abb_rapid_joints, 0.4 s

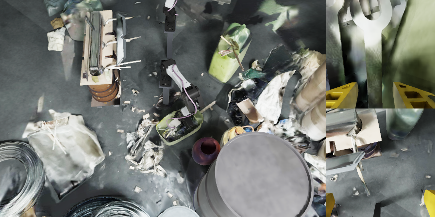R joints -13 77 98 -82 -7 -10, 279 -274 718, 50 0 -87, -1 -100 -1, 94. L joints 122 170 62 8 3 72, -107 415 82, 14 -13 -98, 76 -62 20, 37. Camera -50 1163 1759, 3 -45 -89, -100 -7 0
T_ROB_R: MoveAbsJ [-13.1,77.0,98.4,-82.4,-6.8,-10.3], vmax, fine, tool0;
T_ROB_R: g_MoveTo 94.4;
T_ROB_L: MoveAbsJ [121.9,170.3,61.6,7.8,3.2,71.9], vmax, fine, tool0;
T_ROB_L: g_MoveTo 37.3;

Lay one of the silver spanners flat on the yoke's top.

T_ROB_L: MoveAbsJ [121.9,170.5,61.9,7.8,3.2,71.9], vmax, fine, tool0;
T_ROB_L: g_MoveTo 0.0;
